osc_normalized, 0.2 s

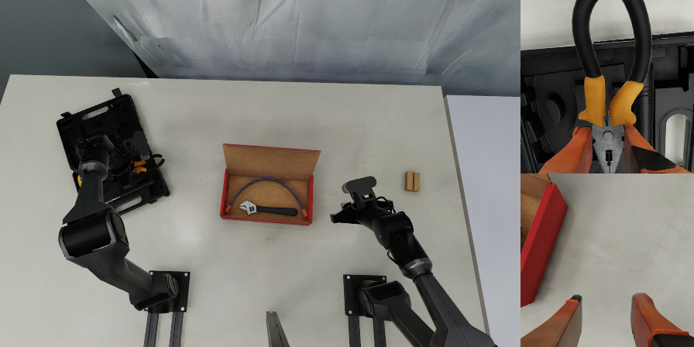R 238 -232 139, 39 10 -91, 26 -97 0, 36. L 349 426 102, 2 2 -100, -92 -40 -2, 24. Camera 60 22 971, 31 0 -95, 2 -100 0

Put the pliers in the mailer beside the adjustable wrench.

[0.000, 0.000, 0.000, 0.000, 0.000, 0.000, 0.28, -0.057, -0.170, 0.034, 0.010, 0.006, -0.059, 1.00]
